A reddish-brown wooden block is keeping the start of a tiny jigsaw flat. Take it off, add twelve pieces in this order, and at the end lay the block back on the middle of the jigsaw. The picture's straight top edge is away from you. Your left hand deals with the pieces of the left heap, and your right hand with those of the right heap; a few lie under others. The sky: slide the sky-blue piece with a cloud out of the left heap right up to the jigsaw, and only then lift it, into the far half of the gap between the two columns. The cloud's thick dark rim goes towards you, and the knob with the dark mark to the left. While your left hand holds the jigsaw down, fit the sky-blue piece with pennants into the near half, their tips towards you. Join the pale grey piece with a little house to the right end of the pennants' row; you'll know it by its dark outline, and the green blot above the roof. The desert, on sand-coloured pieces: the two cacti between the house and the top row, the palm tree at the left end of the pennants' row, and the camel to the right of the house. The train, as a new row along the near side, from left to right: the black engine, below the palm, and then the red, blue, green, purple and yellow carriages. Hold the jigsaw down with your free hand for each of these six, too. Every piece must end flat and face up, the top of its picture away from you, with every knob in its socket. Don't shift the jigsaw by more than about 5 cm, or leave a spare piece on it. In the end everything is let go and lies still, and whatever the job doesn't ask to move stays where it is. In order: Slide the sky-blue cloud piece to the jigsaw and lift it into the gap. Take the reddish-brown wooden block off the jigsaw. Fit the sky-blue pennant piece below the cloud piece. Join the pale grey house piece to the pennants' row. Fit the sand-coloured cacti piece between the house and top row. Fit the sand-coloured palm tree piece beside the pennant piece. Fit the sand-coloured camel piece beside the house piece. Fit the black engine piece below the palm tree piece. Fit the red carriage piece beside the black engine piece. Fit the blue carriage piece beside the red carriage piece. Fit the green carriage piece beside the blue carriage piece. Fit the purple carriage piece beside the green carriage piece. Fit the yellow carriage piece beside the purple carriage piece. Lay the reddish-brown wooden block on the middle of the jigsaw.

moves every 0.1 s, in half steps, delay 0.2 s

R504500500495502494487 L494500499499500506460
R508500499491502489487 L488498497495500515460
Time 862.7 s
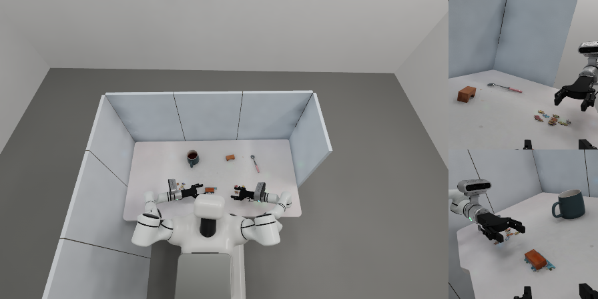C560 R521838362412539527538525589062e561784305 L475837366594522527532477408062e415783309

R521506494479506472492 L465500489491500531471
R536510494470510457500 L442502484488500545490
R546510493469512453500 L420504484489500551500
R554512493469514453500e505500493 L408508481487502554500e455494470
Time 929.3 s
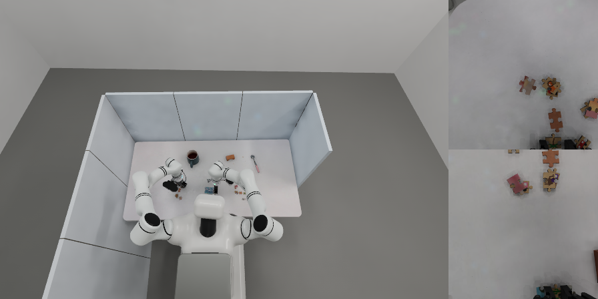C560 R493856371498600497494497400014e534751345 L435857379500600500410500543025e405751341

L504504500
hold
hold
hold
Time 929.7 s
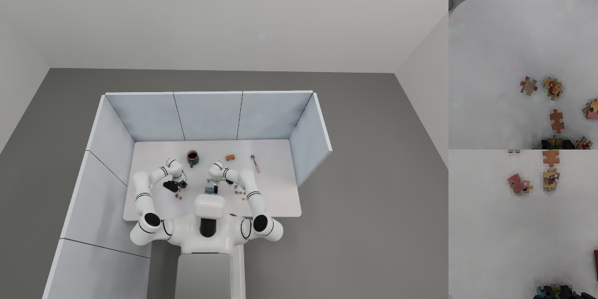C560 R493856371498600497494497400014e534751345 L435857378500600500410500543020e406752341

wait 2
R500500500500500500514 L500500500500500500495
L500500500500500500495
R500500500500500500496
R500500500500500500490
R500500500500500500493
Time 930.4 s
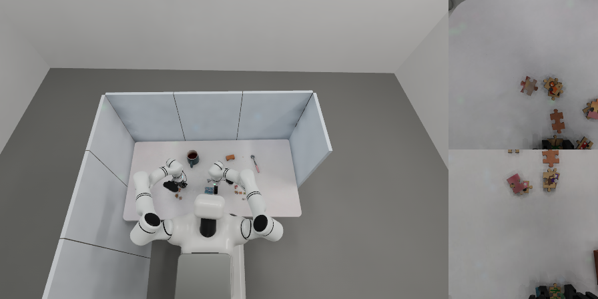C560 R493856371498600497494497400019e534751345 L435857378500600500410500543019e406752341

L500500500500500500506
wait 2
R500498500
R500494500
R492496501504500498494
R484498504508500495494
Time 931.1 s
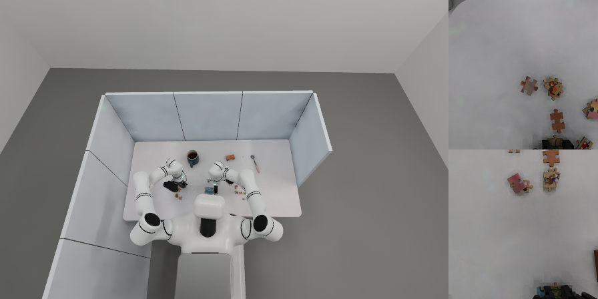C560 R493856370498600497494497400014e533751345 L435857378500600500410500543019e406752341

R484502502506498497500
R490504501
R500504502
hold
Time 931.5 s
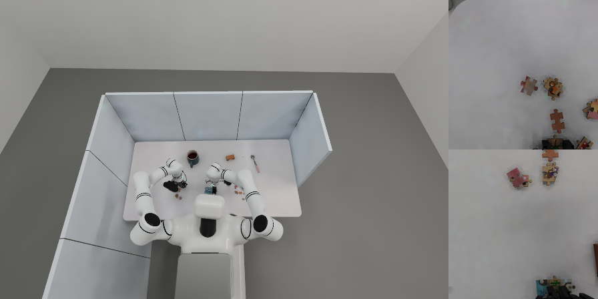C560 R491857371500600500494500400009e532750345 L435857378500600500410500543019e406752341

R498502500
hold
hold
hold
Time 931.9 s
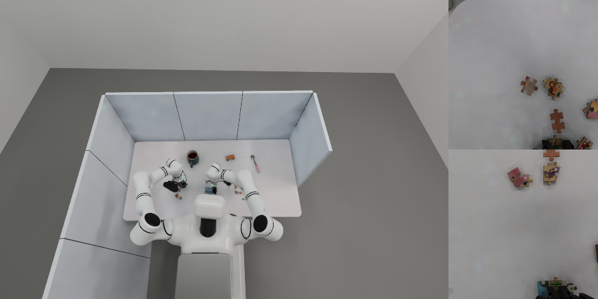C560 R491857371500600500494500400009e531751345 L435857378500600500410500543019e406751341

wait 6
R500490500 L500488500
R500480500 L500476500
R508470503500484500511 L508466501500496500500
R513464505500466500511 L520460502500490500500
R526470503500440500507 L558468500500482500500
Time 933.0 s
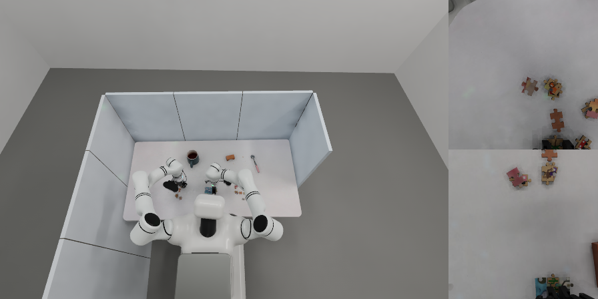C560 R491854370500600500501500400012e534749346 L436854378499600500409499542019e406750342

R538476502500416500500 L588478499502476500500
R552488501500412498500 L620492492500478498500
R556492500500412498500 L626502490500478498500
R556496500500412500500 L620506490500478498500
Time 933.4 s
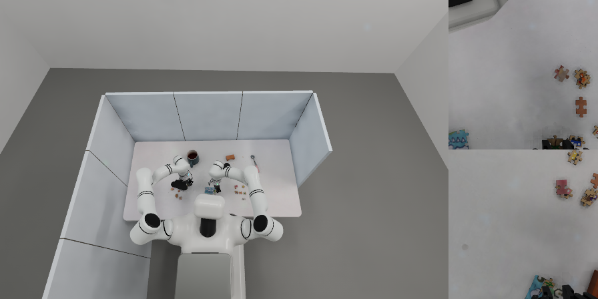C560 R497849370500600500556500417019e541745349 L451849378499600500403499525019e415749345

R556496500500412500500 L605508490500478498500
R558498500500410500500 L567504491500484500500
R554500501500410500500e556504492 L537502492498494500500
R556502498500412500500e553506491 L514500499
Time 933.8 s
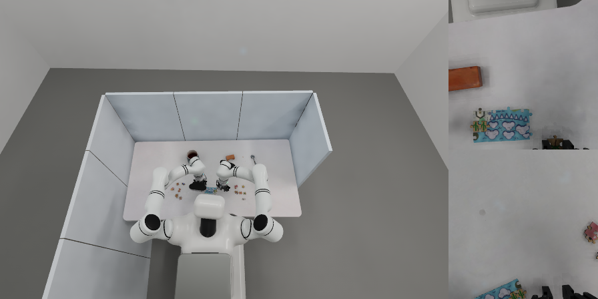C560 R508849369500600500597500476019e551743349 L471851377500600501400500509019e430750347

R558504496500412500500 L508500495
R558504498500412500500 L504498496
R556504498500412500500
R556504498500412500500
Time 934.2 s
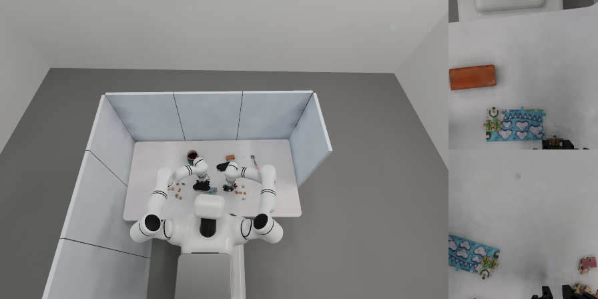C560 R519849369500600500585500553019e562742348 L472851377499600500400499508019e433750346

R556504498500410500500
R550504497500414500500e541502484
R544504498500416500500e537506484
R530502497500442498500
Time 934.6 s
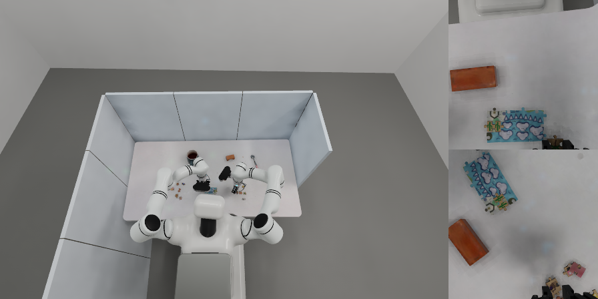C560 R528850369499600500538500593019e568741346 L472851376499600500400499508019e433750346

R518500500500470498500
R506500501500486500500
R504500502
hold
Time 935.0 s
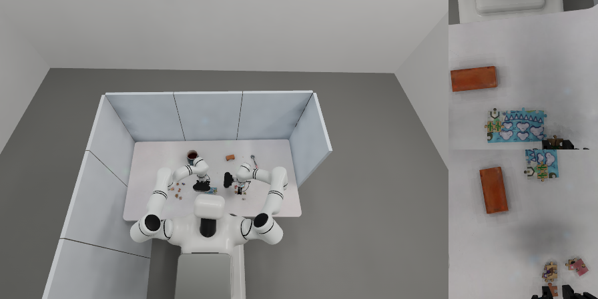C560 R532851368500600500508500600019e572741345 L472851376499600500400499508019e433750346

hold
hold
hold
hold
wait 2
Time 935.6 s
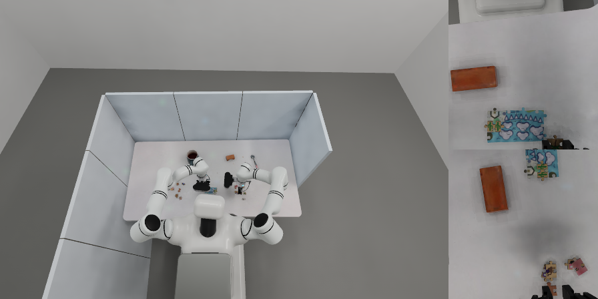C560 R532851369500600500508500600019e571742345 L472851376499600500400499508019e433751346

hold
R496504500 L499504492
R490508501 L498508482
R482514500 L493514475
R476516502 L493518471502504500500
R480516502 L494518477
R484516502 L494516484
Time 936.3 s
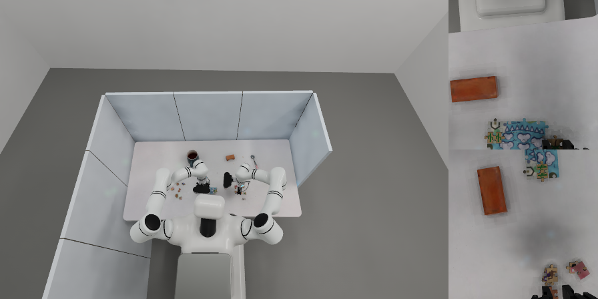C560 R530853369500600499509500600019e570743345 L472853371500600500400500508019e431752346

R492514501 L497514494
R494510499 L500512498
R496508498e501516494 L500510500
R498506498e501516494 L500508500
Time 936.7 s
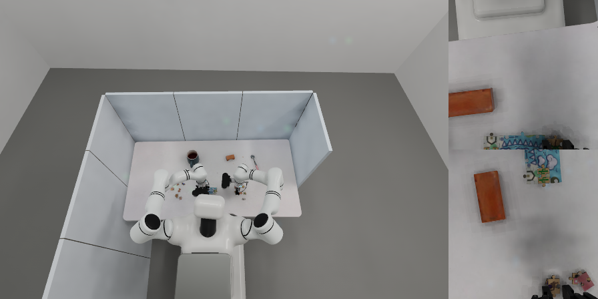C560 R529856369500600500509500600019e567746345 L472855369500600500400500509019e429754345

R498506496 L500506498
R498504498 L500506498
L500504498
hold
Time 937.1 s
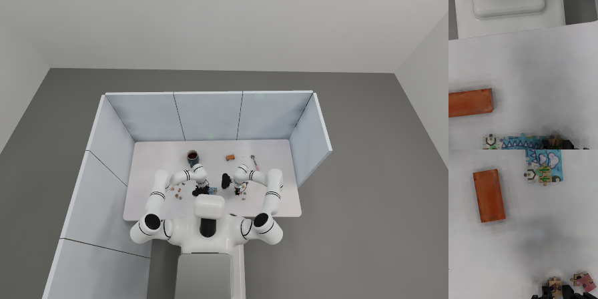C560 R529857369500600500509500600019e567747344 L471856369500600500400500509019e429754345

R498502500500500500495
R498504500500500500495
R498504500
hold
hold
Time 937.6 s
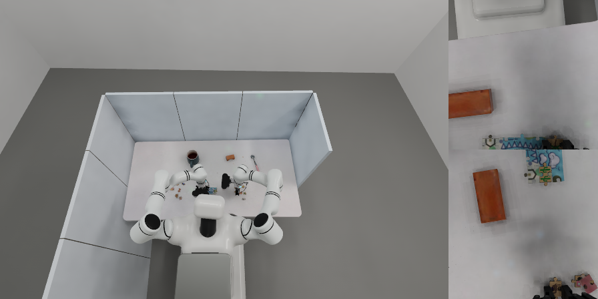C560 R528857369500600499509500600015e567748344 L471856369500600500400500509019e429754345

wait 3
R498502500502500502495 L502500500
R498502500502500502495
hold
R498502502500500500505
hold
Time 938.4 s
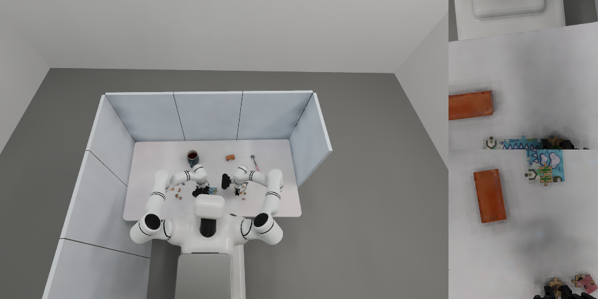C560 R528857369500600500508500600014e568748344 L472857369500600500400500509019e429754345

hold
hold
hold
hold
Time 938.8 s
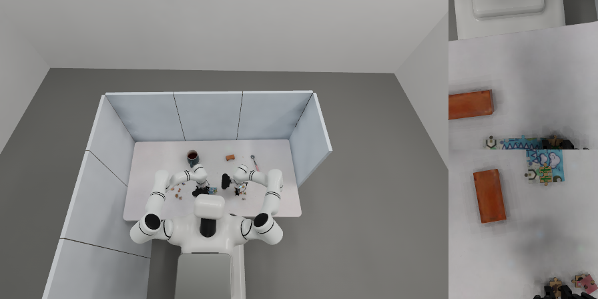C560 R528857369500600500509500600014e567748344 L472856369500600500400500509019e429754345

hold
L500500500500500500514
hold
L500500500500500500496
L500500500500500500490
L500500500500500500494
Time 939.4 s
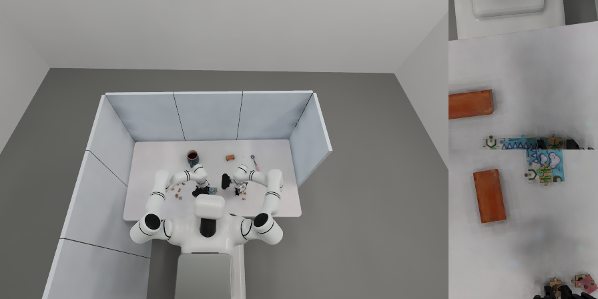C560 R528857369500600500509500600014e567748344 L472856369500600500400500509028e429754345

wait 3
L500498500
L500494500
L500496498500500500491
L496498498500500500491
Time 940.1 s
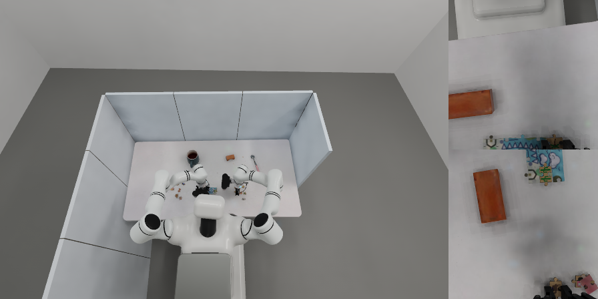C560 R528857369500600500509500600014e567748344 L472856369500600500400500509021e429754345

L496502498498500500494
L496506500
L498506500
L504504498
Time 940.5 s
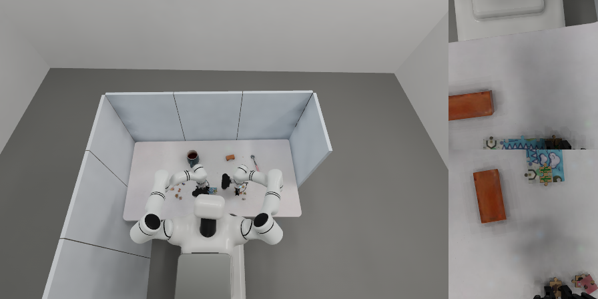C560 R528857369500600500509500600014e567748344 L471857369499600500400499509013e429754345

hold
L502502500
hold
hold
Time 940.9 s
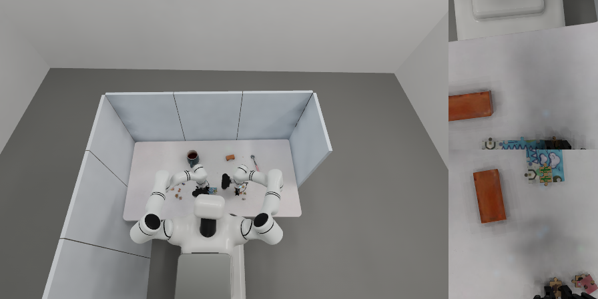C560 R528857369500600500509500600014e567748344 L471857369500600500400500509012e429755345

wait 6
R498490500 L500488500
R498480502 L500478500
R496470502500518500500 L486466501502494500508
R492464503500536500500 L474460501502488500508
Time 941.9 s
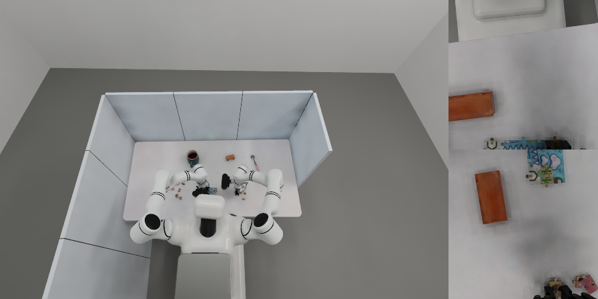C560 R528856368500600500508500600014e568747344 L472855368500600499400500509012e427754345

R478470502500560500500 L436468502500476502505
R466478503500584500500 L406476503500466502500
R452486499500590500500 L382490502500464502500
R447492497500590498500 L371498501500464502500
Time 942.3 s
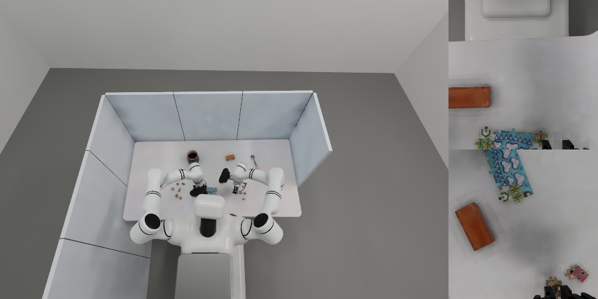C560 R524850369499600500553501585014e566745345 L463849368501600500400501493019e417751344

R447496497500588500500e458528500 L367504501500462502500
R445496497500588500500e459530496 L371508501500462502500
R451502491498590498500 L385510497500464502500e429506451
R447502493500590500500 L399508496500464502500e441508452
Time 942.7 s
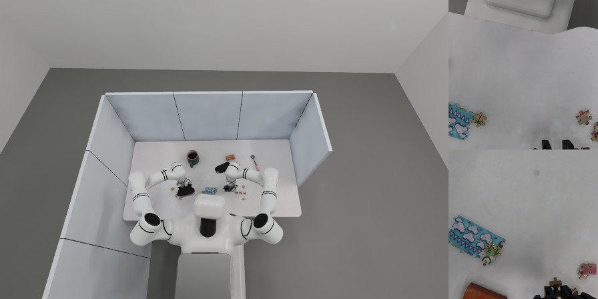C560 R514848369500600500596500529014e559749346 L438850368501600500405501467019e399750338

R445502495500590500500 L431506491498474502500
R447504495500588500500 L461502494498486502500
R445504495500588500500 L486500499500494500500
R445504493500590500500 L492500501
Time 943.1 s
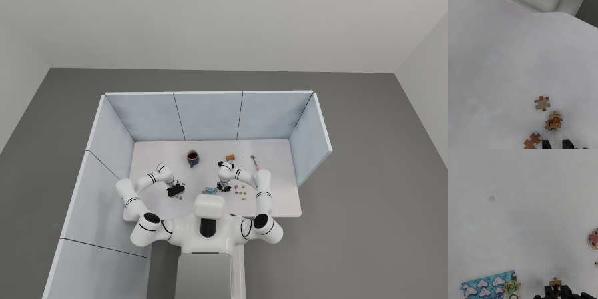C560 R504849368500600500591500459014e550753345 L425851367500600500413500451019e390751331

R445504493500590500500 L496498500
R445506493500590500500
R451504495500588500500 L496498498
R457502494500586500500
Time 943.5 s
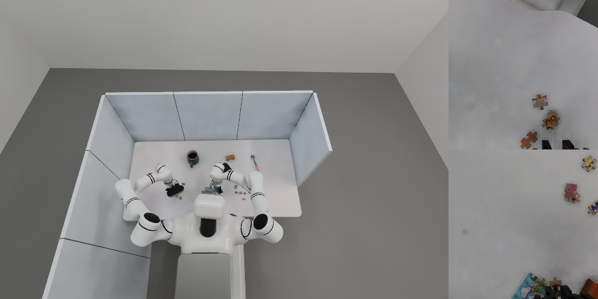C560 R493850368500600500541500409014e540755344 L424851367500600500413500450019e389751331

R474502497500558500500
R486500497500530500500
R494500501500514500500
hold
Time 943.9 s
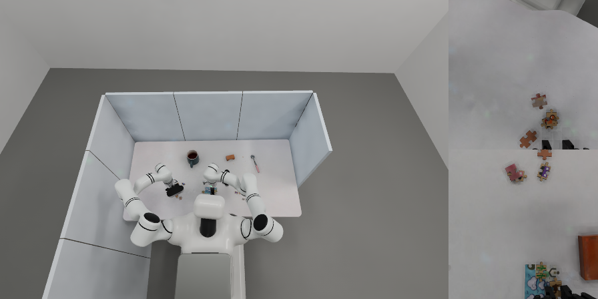C560 R487851367500600500495500400014e533756342 L424851367500600500413500450019e389751331

hold
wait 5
R510504499 L503504494
R520508498 L509508487
R536514498500504498500 L512516479
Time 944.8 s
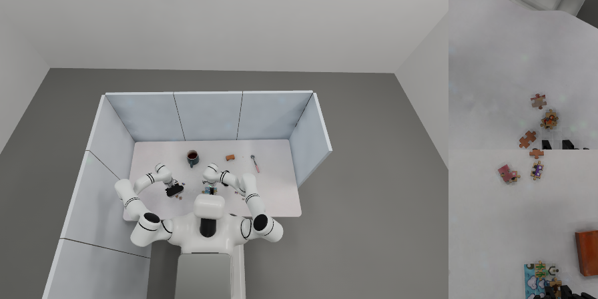C560 R487851367499600500495500400014e534757342 L424851367500600500414500450019e389751330

R544518500 L517520472
R538518500 L516518476
R528516501e523496506 L513518485
R514514501e513490507 L507516493
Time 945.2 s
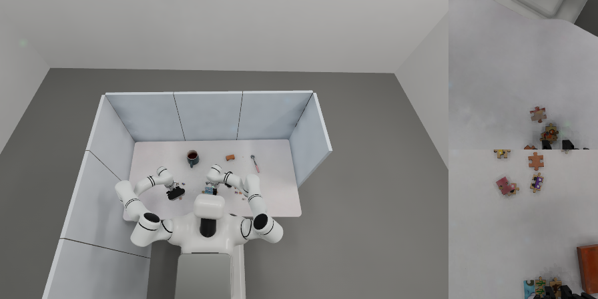C560 R494854366500600500494500400014e538758342 L426854362500600500414500449019e389753329

R504508502 L506512497
R500506502 L502508502
R502506500 L502508500
R500504500 L502506500
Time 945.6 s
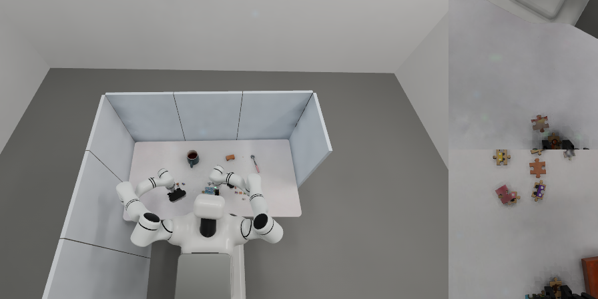C560 R495856367500600500493500400014e540758342 L427856361500600500414500450019e390754329

R502502498 L502506498
R500502498 L502506500500500500495
Re501488508 L502508500500500500495
Re501488508 L502506500
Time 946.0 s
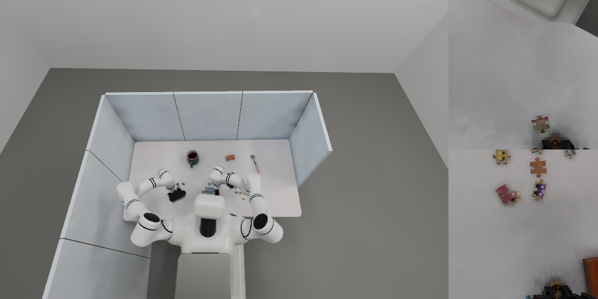C560 R495856367500600500493500400014e540758342 L427857361500600500414500449018e390755329

R501496506
hold
R504502498
hold
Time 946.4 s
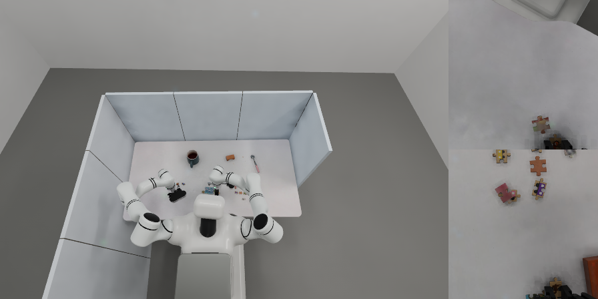C560 R495856367500600500493500400014e540757343 L427857361500600500414500449015e390755329

hold
hold
hold
hold
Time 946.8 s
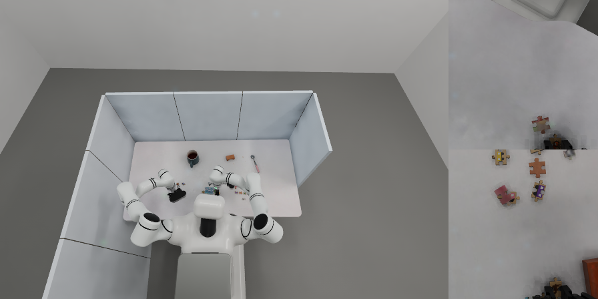C560 R496857366500600500493500400014e540757343 L427857361500600500414500449015e390755329

R498500500 L502502498500500500495
R498500500 L502502498500500500495
hold
hold
hold
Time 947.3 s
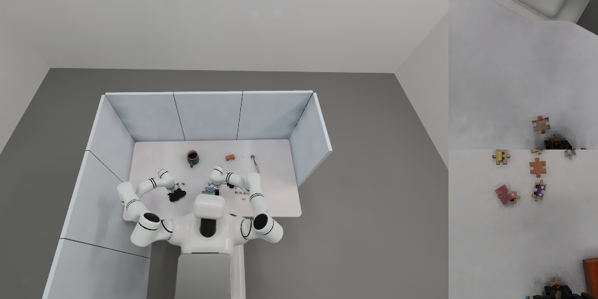C560 R495856367500600500493500400014e540757343 L427857361500600500414500450014e390755329

L502500498500502500506
L502500498
L502502500
L502502500
L502500498
R500500500500500500514 L502496498
L500490500
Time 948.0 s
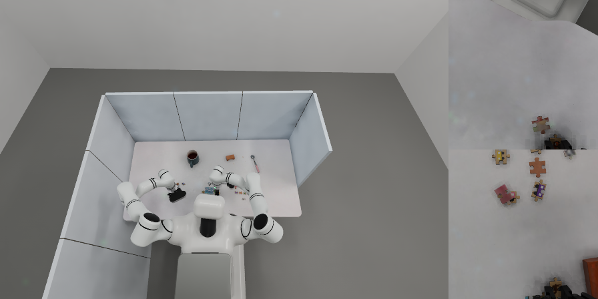C560 R495856366500600500493500400014e540757343 L427857361500600500413500450014e390755329

R500496500500500500496 L494488499
R500494502500500500489 L488486499
R500496502500500500487 L481492494
R502498502500500500493 L475496490
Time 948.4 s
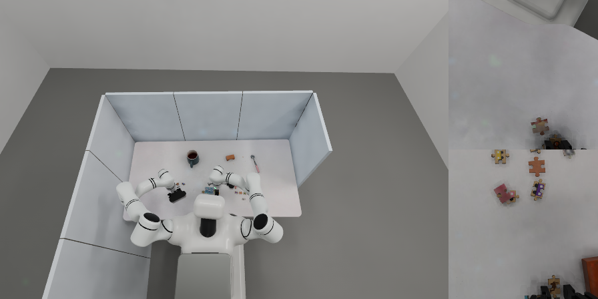C560 R495856366500600500494500400014e540757343 L426856360500600500413500450014e388754328

R502502502 L479500492
R502506502e499490506 L486502497
R500506500e499488506 L492504501
R498500504 L494506503
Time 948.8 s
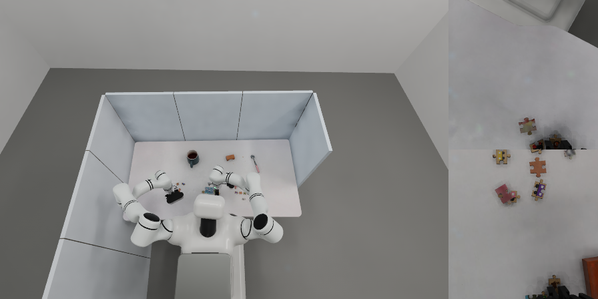C560 R495857366500600500494500400008e540756343 L424856358500600500413500450014e387754326

R500500504 L496504502
R502500504 L500504502
L500502502500500500514
L500500502500500500505
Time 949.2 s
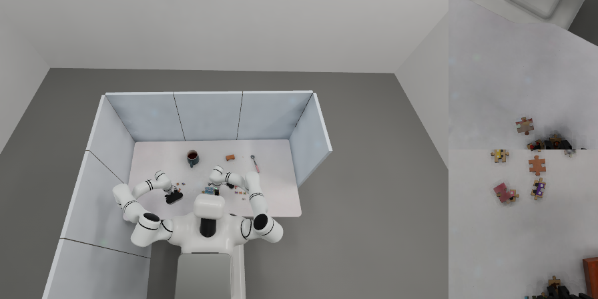C560 R495857366500600500493500400008e539755344 L423857359500600500413500450014e386754326

hold
hold
hold
hold
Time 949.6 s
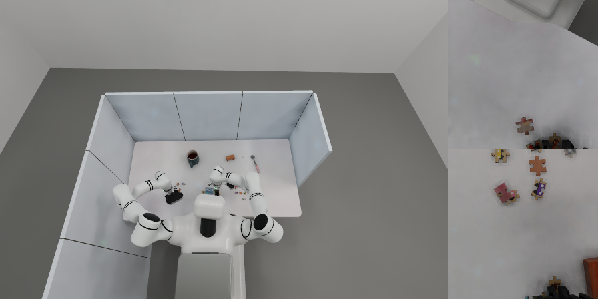C560 R495857366500600500494500400008e539755344 L423857359500600500413500450019e386754326

hold
L500490502
L500480502
L500474504500514500500
L501472506500530502500
L508478517500554502500
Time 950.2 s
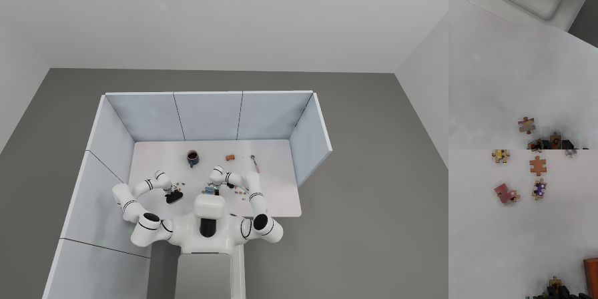C560 R495857366500600500494500400008e539755344 L424854359501600500411501454019e387752327

Re499488506 L516486524500574502500
Re499488506 L523492532500578500500
L531496533500580498500
L529498531500578500500e530502523
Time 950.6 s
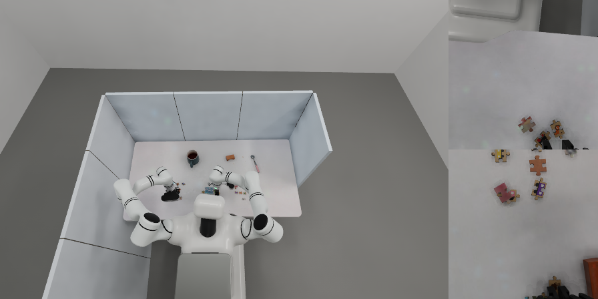C560 R495857367500600500494500400007e539754344 L427851363500600500400500504019e389749332

R502502498 L527498527500578500500e528504519
R502502498 L517500514500554500500
L509500505500528500500
L502500500500512500500
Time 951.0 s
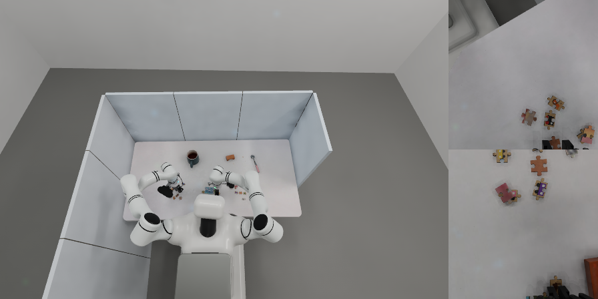C560 R495857366500600500494500400007e539754345 L431851369500600500416500554019e394749336

hold
hold
hold
hold
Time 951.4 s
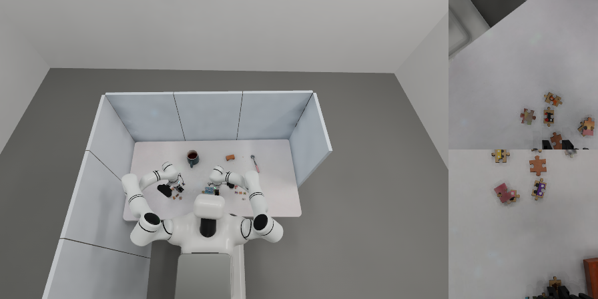C560 R495857366500600500494500400007e540754345 L432851369500600500419500558019e395749336

R500494500 L495504494
R500488500 L491508487
R500484498497500508492 L486514477
R498482498494498519492 L483518474500502500500
R504490498487498533500 L484518479
R504496496482496544500 L489516487
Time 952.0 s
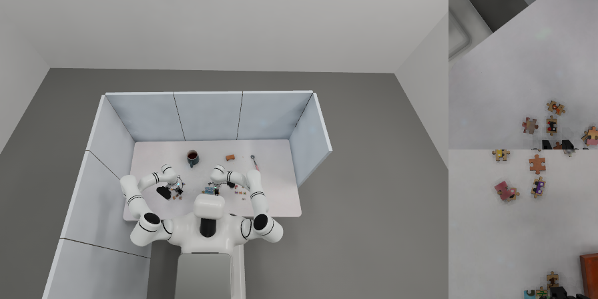C560 R494854366494600498495498400000e545754345 L430853365500600500419500559019e393749335

R510502495483498548500 L493514495
R505504493483500548500 L498512498
R505506493487502531500 L502510500
R503508492490504519500 L502508498
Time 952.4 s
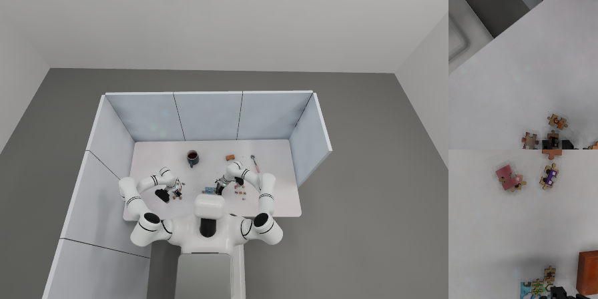C560 R494853366461591486505487401000e558758341 L428856363500600500419500559019e392751333

R495508492495500511500 L500506498
R499514494 L500504498
R493510495
R496506496
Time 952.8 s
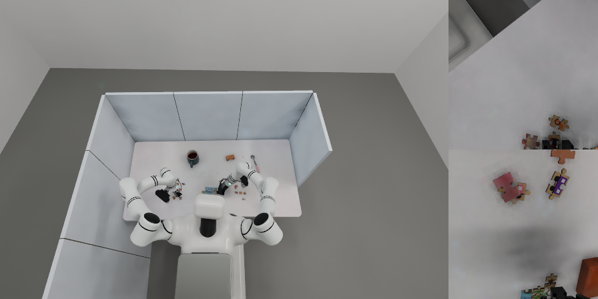C560 R495855365454587483505483402000e560761339 L428857363500600500419500559019e392751333

R496504498 L500504500
R496504498 L500506500
R496504498
R498502498
